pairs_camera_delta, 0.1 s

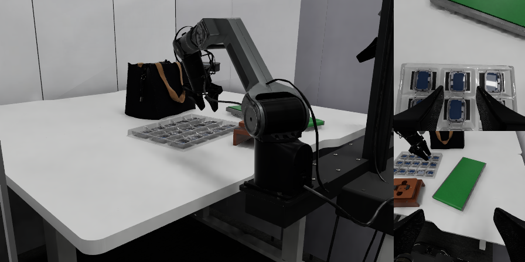R 487 -217 1049, -69 43 58, 55 -21 81, 100. L 38 -80 1169, 31 76 57, 77 16 -62, 45. Camera 302, 0 -96 -27

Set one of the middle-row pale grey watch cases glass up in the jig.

L: position x=+6 y=+0 z=+1 rotation rx=+0.4 ry=+0.5 rz=-0.7 grip=+1
